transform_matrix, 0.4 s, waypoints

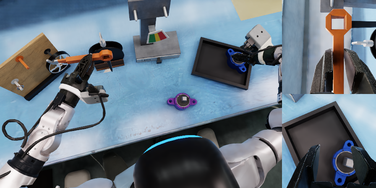R 325 -364 109, 56 31 -76, 52 -85 3, 43. L 334 117 252, 82 -57 -8, -11 -1 -99, 14. Camera 80 40 720, 27 -6 -96, -23 -97 0
right matrix: 0.643 0.518 0.565 0.325 0.415 -0.855 0.311 -0.364 0.644 0.034 -0.764 0.109; gripper: 0.043
left matrix: -0.564 -0.107 0.819 0.334 -0.823 -0.013 -0.568 0.117 0.072 -0.994 -0.080 0.252; gripper: 0.014

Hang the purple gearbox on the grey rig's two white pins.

right matrix: 0.534 0.756 0.380 0.329 0.650 -0.654 0.388 -0.319 0.541 0.040 -0.840 0.114; gripper: 0.044
left matrix: -0.563 -0.106 0.820 0.334 -0.823 -0.012 -0.567 0.117 0.070 -0.994 -0.080 0.252; gripper: 0.000
